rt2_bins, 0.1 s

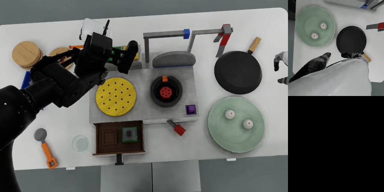R 393 -345 215, 6 18 -98, 98 15 9, 22, tips -1 126 192, 0 169 211, -15 120 159, -37 126 154, -58 132 150. L 542 130 140, 5 14 -99, 99 -17 3, 46, tips 5 97 200, 6 175 212, 18 115 159, 40 119 155, 62 123 151. Camera 150 -4 866, 30 1 -95, -5 -100 -3

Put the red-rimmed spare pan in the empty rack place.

0 128 128 128 128 128 128 186 128 128 128 128 128 128 128 128 128 128 128 128 128 128 128 128 129 127 128 128 128 255 128 128 128 128 128 128 128 128 128 128 128 128 128 128 128
